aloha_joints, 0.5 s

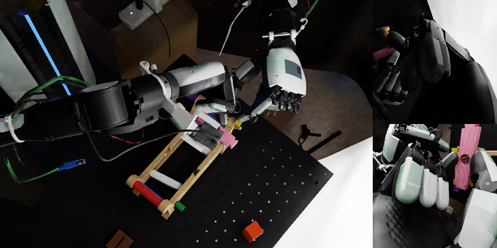R joints 9 -80 71 -139 41 19, 491 46 250, 25 4 -97, 4 -100 -3, 18, tips 38 93 69, 39 50 73, 24 75 5, 40 72 -8, 55 70 -19. L joints 29 -56 84 44 -41 -27, 482 128 198, -34 -87 -36, 87 -43 23, 32, tips 17 -102 82, 18 -43 83, 14 -73 18, 31 -73 7, 48 -74 -3. Camera 647 -201 913, -28 30 -91, 73 68 0
[0.505, -0.974, 1.465, 0.767, -0.720, -0.465, 0.34, 0.017, -0.102, 0.082, 0.018, -0.043, 0.083, 0.014, -0.073, 0.018, 0.031, -0.073, 0.007, 0.048, -0.074, -0.003, 0.155, -1.401, 1.237, -2.427, 0.718, 0.330, 0.19, 0.038, 0.093, 0.069, 0.039, 0.050, 0.073, 0.024, 0.075, 0.005, 0.040, 0.072, -0.008, 0.055, 0.070, -0.019]

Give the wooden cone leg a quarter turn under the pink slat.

[0.663, -0.949, 1.341, 0.195, -0.708, -0.286, 0.40, 0.017, -0.101, 0.082, 0.018, -0.044, 0.083, 0.014, -0.073, 0.018, 0.031, -0.073, 0.007, 0.048, -0.074, -0.003, 0.191, -1.543, 1.376, -2.435, 0.749, 0.348, 0.00, 0.038, 0.094, 0.069, 0.039, 0.050, 0.073, 0.023, 0.075, 0.004, 0.040, 0.072, -0.008, 0.055, 0.070, -0.020]
